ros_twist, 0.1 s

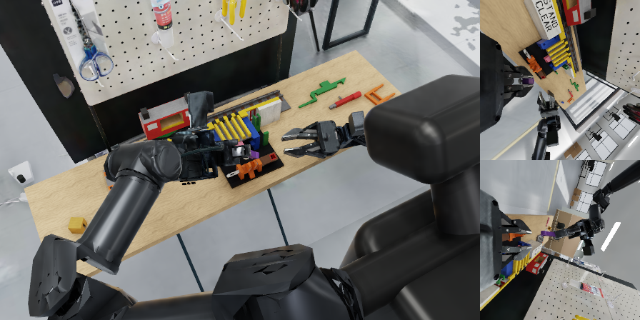R 429 -57 229, 31 95 -2, 90 -28 34, 27. L 430 70 279, 24 -71 -66, -59 -64 48, 14. Camera -75 335 1080, 50 -26 -83, -45 -89 0

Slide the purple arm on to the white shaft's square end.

right_twist: {linear: {x: 0.020, y: -0.006, z: -0.046}, angular: {x: -0.72, y: 0.04, z: -0.13}}
right_gripper: {position: 0.028}
left_twist: {linear: {x: -0.023, y: 0.073, z: -0.058}, angular: {x: 0.41, y: -0.47, z: -0.13}}
left_gripper: {position: 0.000}
